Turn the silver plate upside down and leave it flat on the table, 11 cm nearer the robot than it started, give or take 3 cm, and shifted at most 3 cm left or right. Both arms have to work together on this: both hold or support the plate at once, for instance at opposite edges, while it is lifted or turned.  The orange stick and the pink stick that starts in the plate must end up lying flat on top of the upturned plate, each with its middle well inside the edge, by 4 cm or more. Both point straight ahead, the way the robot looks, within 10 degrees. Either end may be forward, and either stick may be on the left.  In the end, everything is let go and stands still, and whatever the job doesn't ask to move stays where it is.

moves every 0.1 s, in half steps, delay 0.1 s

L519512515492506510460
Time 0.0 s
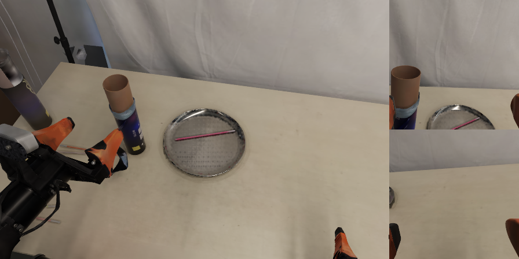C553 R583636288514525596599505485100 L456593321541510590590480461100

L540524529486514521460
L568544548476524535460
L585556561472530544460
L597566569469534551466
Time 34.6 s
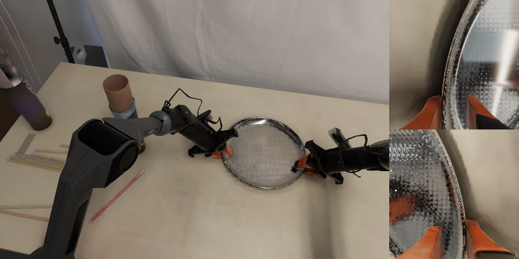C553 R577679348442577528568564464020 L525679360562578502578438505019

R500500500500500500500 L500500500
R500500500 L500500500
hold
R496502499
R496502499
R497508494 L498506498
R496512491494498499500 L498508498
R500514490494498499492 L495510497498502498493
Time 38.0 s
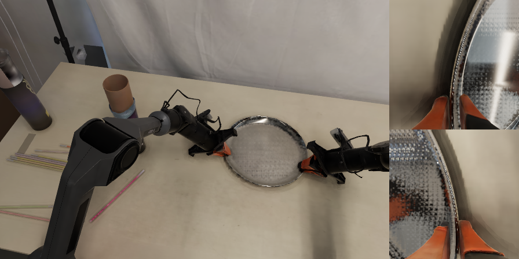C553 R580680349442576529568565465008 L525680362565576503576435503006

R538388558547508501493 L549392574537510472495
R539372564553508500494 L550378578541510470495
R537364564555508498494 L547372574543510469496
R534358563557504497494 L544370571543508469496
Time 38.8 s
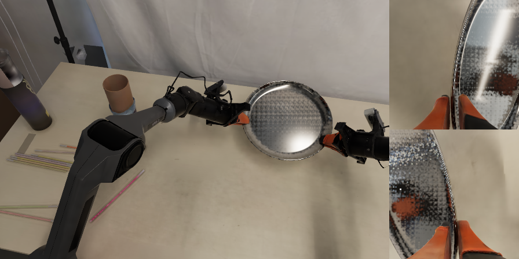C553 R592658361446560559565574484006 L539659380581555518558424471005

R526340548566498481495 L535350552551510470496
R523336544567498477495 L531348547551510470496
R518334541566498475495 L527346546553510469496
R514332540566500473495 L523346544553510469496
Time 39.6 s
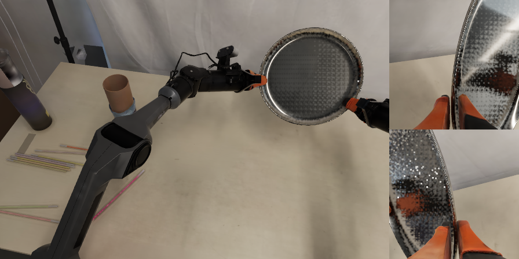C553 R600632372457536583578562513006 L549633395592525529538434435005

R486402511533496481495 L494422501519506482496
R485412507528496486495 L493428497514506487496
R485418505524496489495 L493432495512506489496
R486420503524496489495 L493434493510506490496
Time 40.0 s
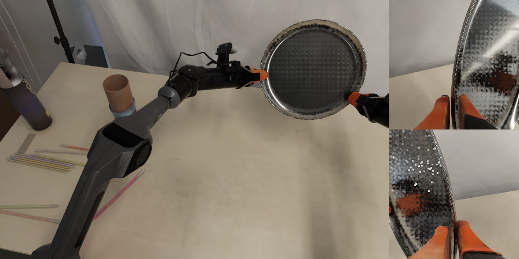C553 R600628373459533585580558516006 L549631397593519530535437431005

R486420503522494490495 L493434493510506490496
R488420502522494490495 L495434493510506490496
R488430502520496490495 L496442491509506492496
R490450502515496493495 L498460490505504495496
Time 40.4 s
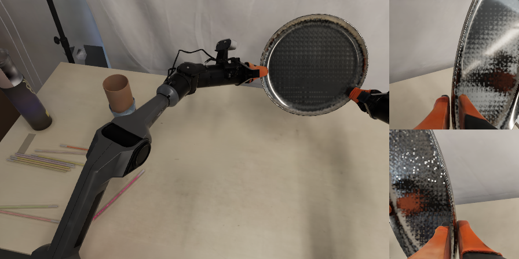C553 R599624374459531586582555519006 L549626398594516530533438429005

R494470501509496496495 L499480494
R498488500 L501498496
L503506495
L506508497
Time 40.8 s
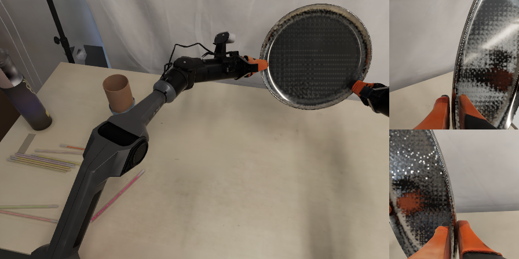C553 R598619374459527587582552523006 L547621397595513530531440427005

L504506497
L504506497
L504506497
L504506497
L504506499
L504506499
L502506500
L502504500
L502504500
L502504500
L502504500
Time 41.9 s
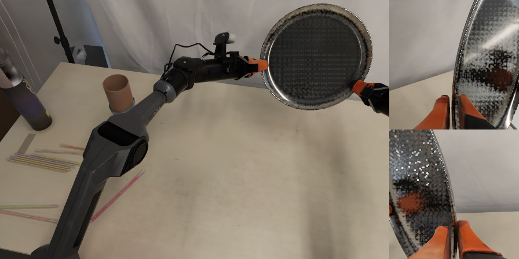C553 R598618374458527587582552523006 L548622397595514529531439427005

L502504500
hold
hold
L502502500500500500526
L502502500500500500526
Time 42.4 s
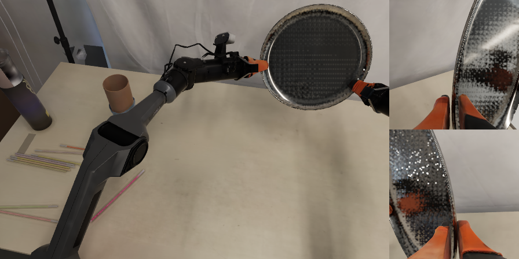C553 R598618374458527587583551524006 L548622397595514529531437428009

L498500502506500501517
R519504502495510507495 L485502515513498504500
R531504502495514507495 L478502523511496504500
R531504502495514507495 L479502520509496504500
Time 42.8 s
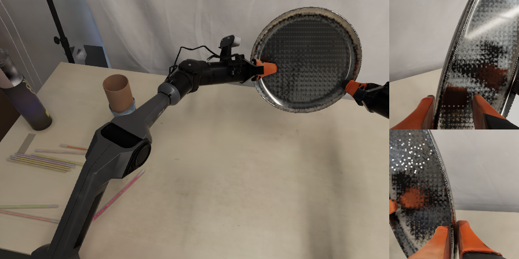C553 R594618374454527585582548530006 L551622394596513527528436429029

R525502501497510505495 L487502515505496503500
R515502501499506504495 L478502502500488512500
R504500501 L466500492494480522500
R490490502506500489495 L441504471479468527500
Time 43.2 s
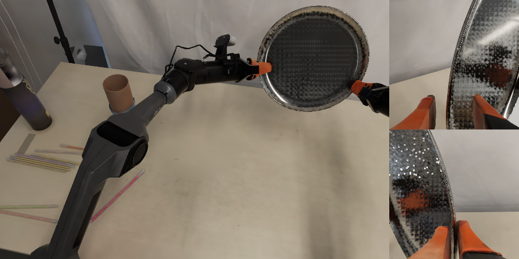C553 R597618374458527586583550525006 L547623395594517529533437429029

R478480504512498475495 L423502452469458528500
R456476504514496457495 L410508422460456524500
R436472504517492442495 L407514400457458519500
R414478500515488432495 L407516388458464514500
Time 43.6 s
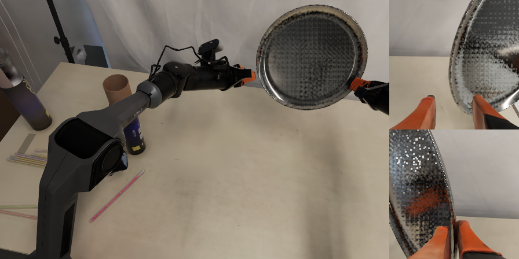C553 R595616375462528588589538526006 L534625386582538542556433451029

R404486498514486426495 L407514386459468510500
R395494492512486424495 L405516386463470509500
R392498488512488424495 L403518388467472508500
R387498483514488424495 L398526393469472508485
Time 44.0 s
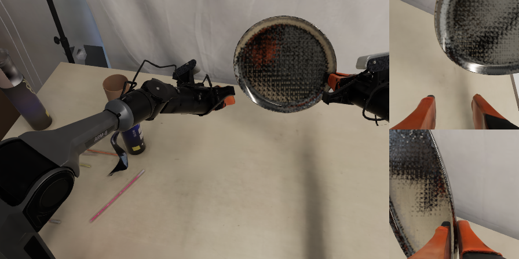C553 R579613374467535588594500535006 L518628365572554544567429478029

R384498480516488424495 L393530398469474510485
R383502472518486425495 L387538410470470512492
R384504467520486425495 L380544417470470514500
R387508463524488426495 L372552429470466516500
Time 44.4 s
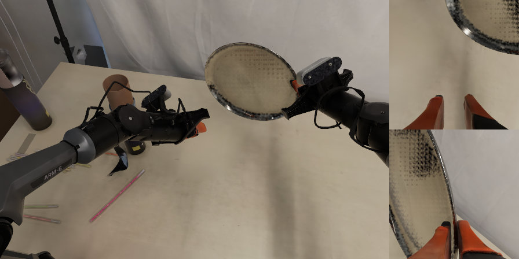C553 R557614370472540587582463543006 L500633348561566543573432502015

R390508460527488430495 L368558438473464519500
R394512455532488433495 L363560453476458521500
R397512453534486434495 L361562464476454523500
R402516448539484436495 L355560479476450525500
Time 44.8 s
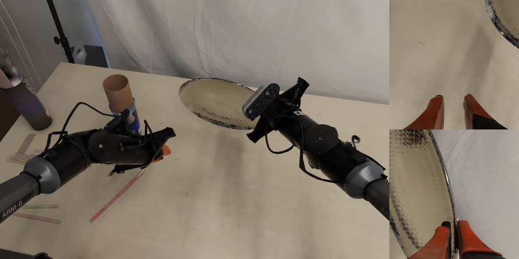C553 R537620362477540589559433545006 L478642337544579542577442528015

R405518443541482437495 L353556488478448525500
R409522440544482441495 L349552500478444525500
R411526440546480442495 L349550509480444524500
R422530442545480447495 L352546524480442522500
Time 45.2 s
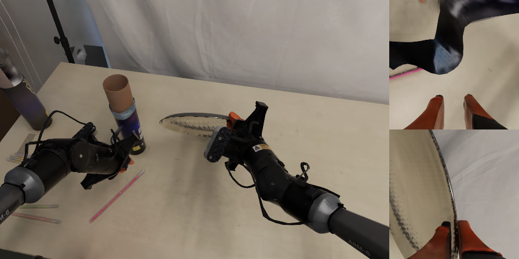C553 R520626350477532592530413538006 L453651336520589541571458557015

R428528443544478453495 L354550534477444521500
R439526449539480460495 L359548552477446519500
R446528453532480465495 L364542567479450516500
R456524462525482471495 L375544579478454514500
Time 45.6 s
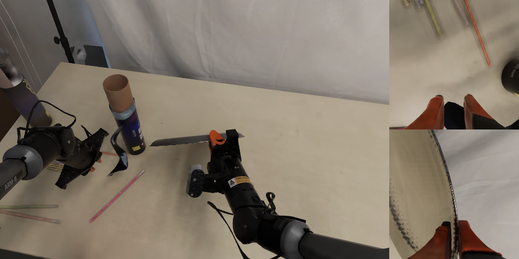C553 R510631341474520594508403522006 L429660342498595530552475582015

R463522466520484476495 L382546584478458514500
R471524477513488481495 L400548584480466514500
R479528486510490486495 L416546581482470514500
R482530489508490488495 L434538572485476515500
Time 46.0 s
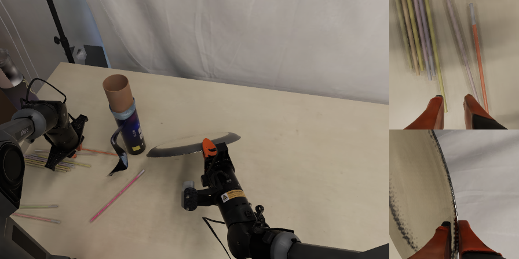C553 R507633338471514595500401515006 L411668356485598516533489594015

R486532490506492489495 L447532563487478515500
R486530492504492489495 L461524550489482514500
R486528492502492489495 L471518540490486514500
R488526492500492490495 L484510523496492509500
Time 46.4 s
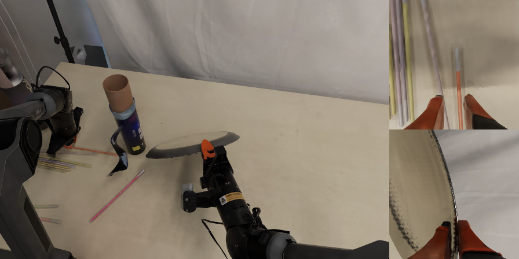C553 R506634338471512595499401512006 L403674366477597506523499597015

R488526492500492490495 L492502512499496506500
R488526492500492490495 L497500507
R488526492500492490495 L499498504
R490524492498494492495 L499498504
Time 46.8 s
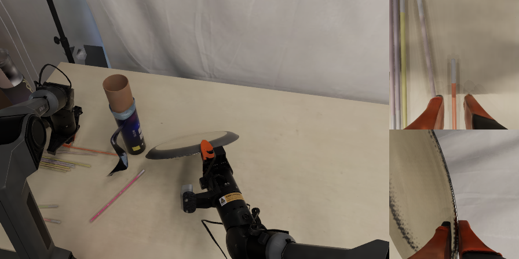C553 R506634337470511595498401511006 L401675368475597504520501598015

R493522493497496494495 L499498506
R495520495497496494495 L501500504
R497518494497498494495
R497516496495498497495
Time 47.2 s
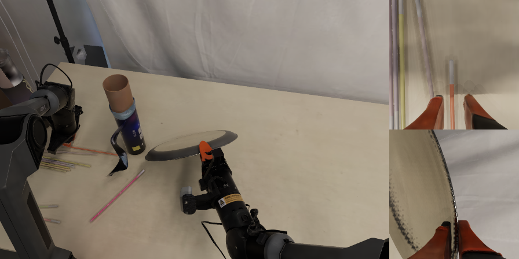C553 R505634337468510594496401510006 L401675368474596504520501598015

R499514496
R500512498
R500512498
R500510498
R502510498
R500510500
R504520489495500497514
R506532478493500497511
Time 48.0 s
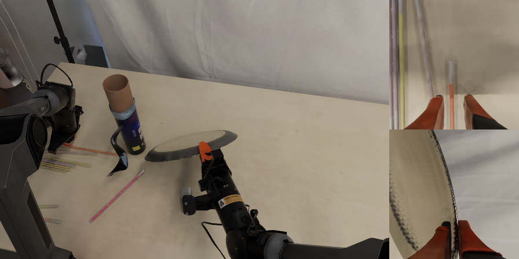C553 R505636337468512594495401511008 L401675368474596504520501598014

R513534471491502498507
R515492475501504506500
R514480479503506507516
R514484479502506508516
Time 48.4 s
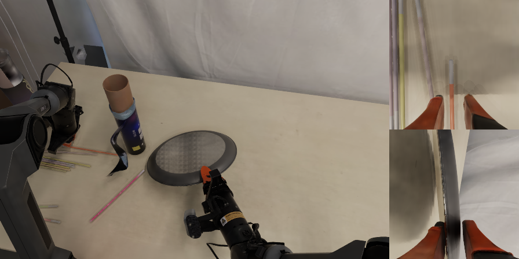C553 R507654328468532589484405528021 L401675368474596504520501598014

R509490484497506507523
R506496491495508507516
R502502500493508505523
R500508508493506505516
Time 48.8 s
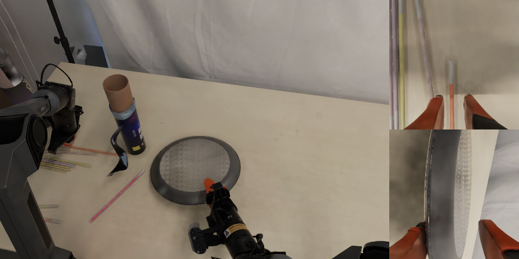C553 R510663322470545584480411541052 L401675368474596504520501598014

R495508517494506503517
R492502524497506505511
R488490535503506507512
R487484539505506507508
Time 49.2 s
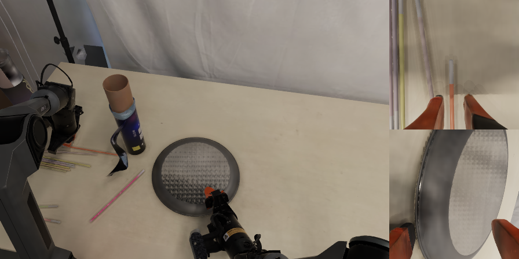C553 R511673319473558577477418553074 L401675368474596504520501598014

R494488534494512511500
R501494528480518514500
R506494521473522517500
R512496512469524518500
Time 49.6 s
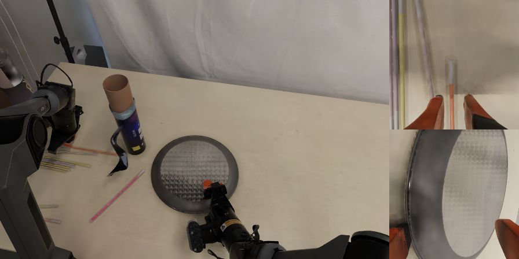C553 R510673322474561575484421559079 L401675368474596504520501598014

R514494497476520515500
R515494485483514509500
R514492479493508505500
R514490477
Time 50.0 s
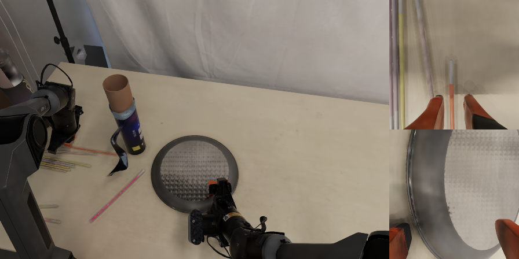C553 R512674321477570568496430571080 L401675368474596504520501598014

R512486488
R507486497
R505486503504504501500
R505486507504504501500
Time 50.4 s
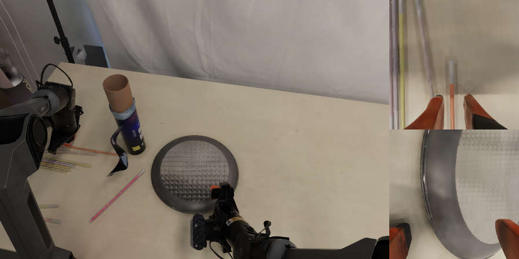C553 R513674318477571566496431573080 L401675368474596504520501598014

R503486507506504501500
R503486507506502501500
R503486507506502501500
R503486507506502501500
R503486507506502501500 L500506500
R503486507506502501500 L500512498
R503486507506502501500 L500512498
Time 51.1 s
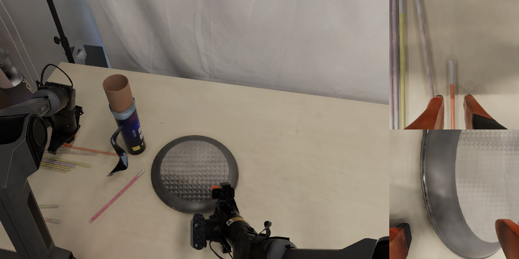C553 R513674318477571566498432573080 L401675368474596504520502598014

R503486507506502501500 L498514500
R503486507506502501500 L499514504
R503486507506502501500 L499514504
R503486507506502501500 L499514504
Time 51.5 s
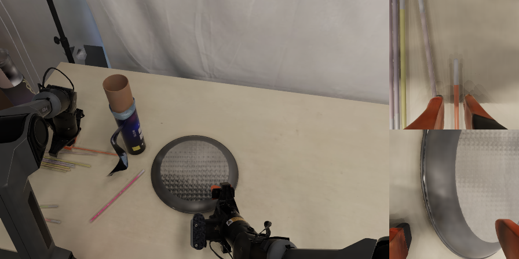C553 R513674318477571566498432573080 L401678367474596503520502598014

R503486507506502501500 L499516504
R503486507506502501500 L499514504
R503486507506502501500 L499514504
R503486507506502501500 L499514504
